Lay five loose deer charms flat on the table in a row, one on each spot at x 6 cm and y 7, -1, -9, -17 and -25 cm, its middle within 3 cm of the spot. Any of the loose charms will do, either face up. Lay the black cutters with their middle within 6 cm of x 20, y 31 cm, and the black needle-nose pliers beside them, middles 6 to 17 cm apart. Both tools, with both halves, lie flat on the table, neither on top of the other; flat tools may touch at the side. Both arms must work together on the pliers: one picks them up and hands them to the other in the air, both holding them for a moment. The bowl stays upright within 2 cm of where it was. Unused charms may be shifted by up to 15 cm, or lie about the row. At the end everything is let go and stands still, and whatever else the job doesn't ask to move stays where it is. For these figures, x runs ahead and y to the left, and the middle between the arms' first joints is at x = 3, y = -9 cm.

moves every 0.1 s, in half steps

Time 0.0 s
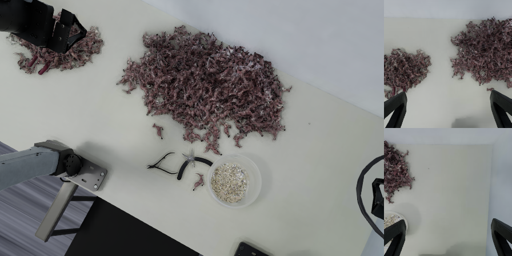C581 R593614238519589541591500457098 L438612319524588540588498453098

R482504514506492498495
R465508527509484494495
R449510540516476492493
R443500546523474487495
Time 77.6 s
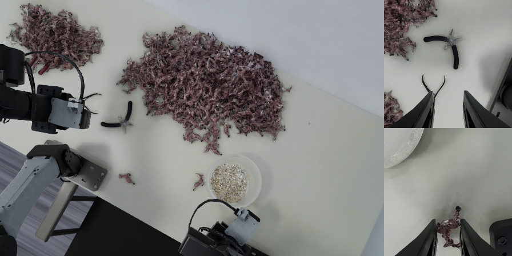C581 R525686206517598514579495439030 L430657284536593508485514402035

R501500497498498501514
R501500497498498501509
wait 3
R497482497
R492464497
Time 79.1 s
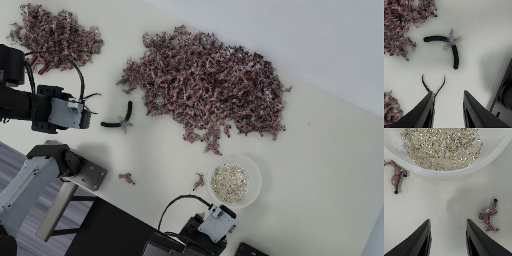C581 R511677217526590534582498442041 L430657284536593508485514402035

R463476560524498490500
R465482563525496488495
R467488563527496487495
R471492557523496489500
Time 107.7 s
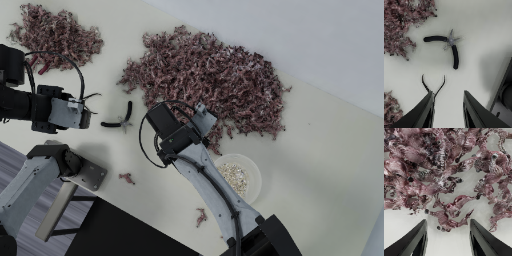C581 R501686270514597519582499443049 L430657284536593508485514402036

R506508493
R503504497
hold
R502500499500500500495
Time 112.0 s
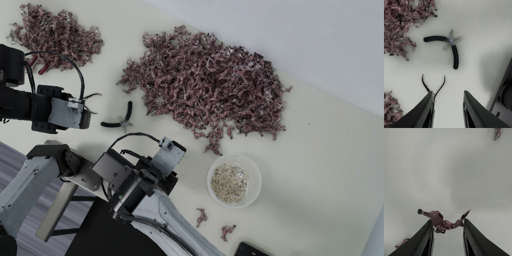C581 R480674247511597520584502446035 L430657284536593508485514402036

R470532424494508496500
R475536430494508496500
R478544433493508494500
R485552441493508492500
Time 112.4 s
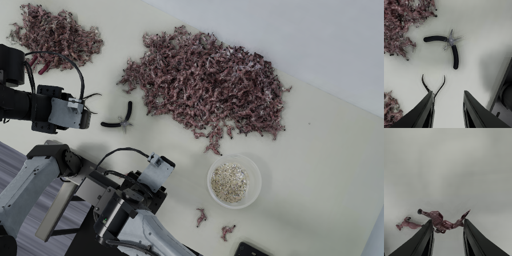C581 R473674239509597521584504446035 L430657284536593508485514402036

R489558446492508490500
R493562451492508490500
R498566458491508488500
R505570470493506488500
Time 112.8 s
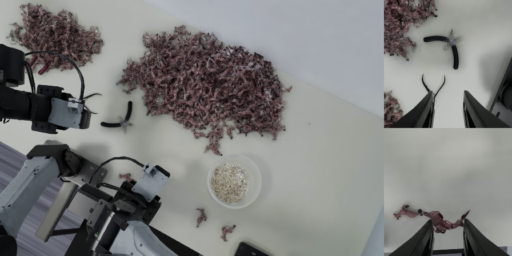C581 R470675234509597521583504445035 L430657284536593508485514402036

R508570477494506490500
R510572483494504490500
R506570487494504491500
R504572488495504493500
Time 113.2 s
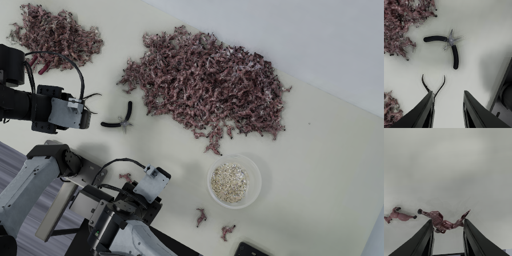C581 R471678233511597520583502444035 L430657284536593508485514402036

R504570490495504493500
R504564490495504493500
R503558490495504493500
R504554488495504493500
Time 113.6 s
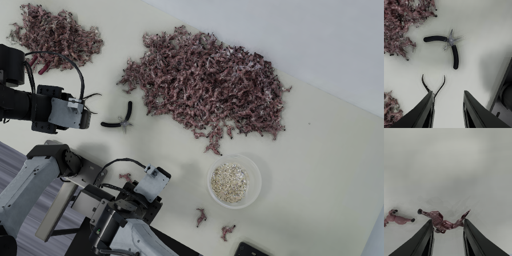C581 R471680233511597520583502444035 L430657284536593508485514402036

R506552489495504493500
R506552489495504493500
R506552487495504493500
R504546490496502495500
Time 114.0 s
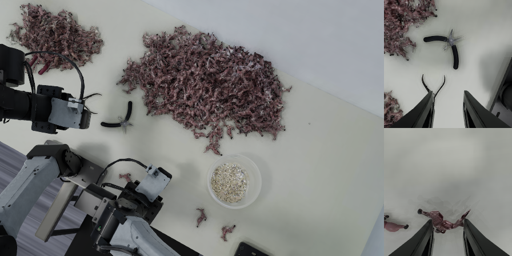C581 R472684233514597519582499443035 L430657284536593508485514402036

R501526491
R496508495
R495498498
hold
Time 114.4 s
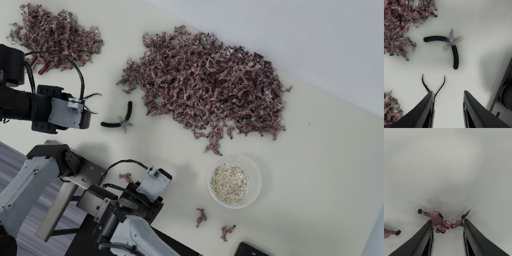C581 R471687232514597518582499443035 L430657284536593508485514402036

hold
hold
hold
R502498499499500498514
R502498499499500498514
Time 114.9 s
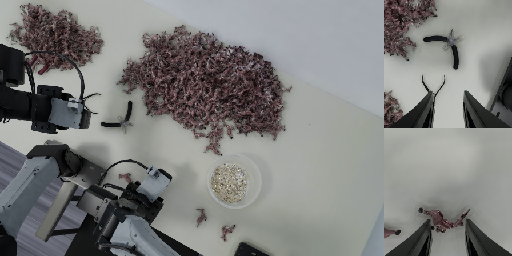C581 R471687232514597518582499443044 L430657284536593508485514402036

R502498499499500498509
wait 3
R504476500499498498500
R506454500497494499500
R527444519496482500500
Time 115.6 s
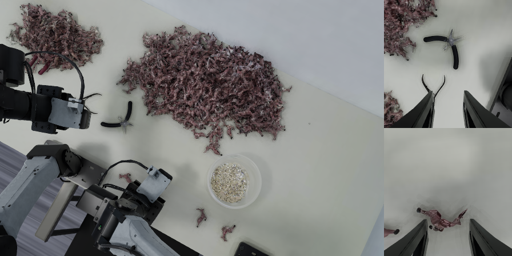C581 R472686232515597517583497444048 L430657284536593508485514402036

R544436541494472500500
R548438545494468502500
R563442555496464501500
R569454550493456498500
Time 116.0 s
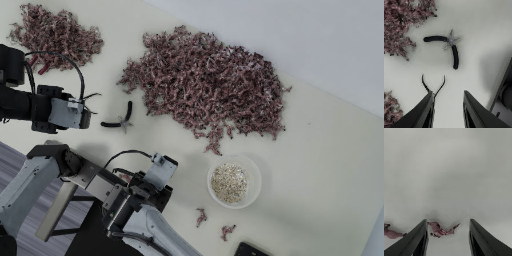C581 R478680239512598516589497454048 L430657284536593508485514402036

R557466535493460498500
R557468542494456500495
R560468543494452502495
R548470535497460503494
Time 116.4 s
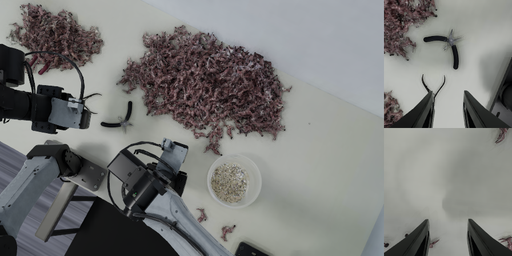C581 R488678245511599513595493470043 L430657284536593508485514402036

R547470544498458507493
R549472547499452509494
R557474557499444509493
R562472570502442510495
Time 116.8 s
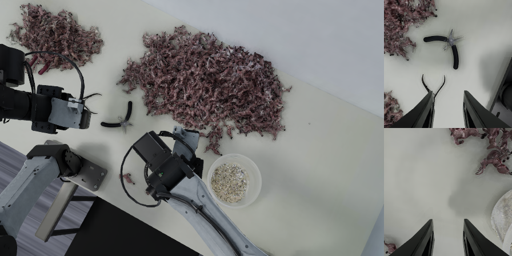C581 R498677252509599508599492488034 L430657284536593508485514402036

R535472555506452510500
R533474551508456510495
R541472555508458510495
R533472549510466509500
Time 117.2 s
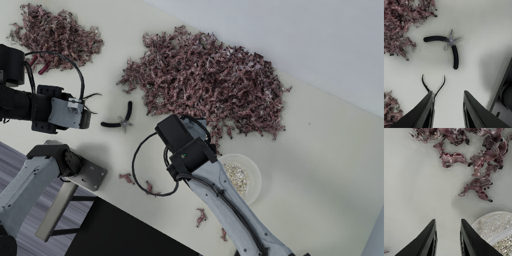C581 R506677258507600506600493506029 L430657284536593508485514402036

R549474554510474509495
R554474554511474511495
R537476545511478511500
R549478547511480513500
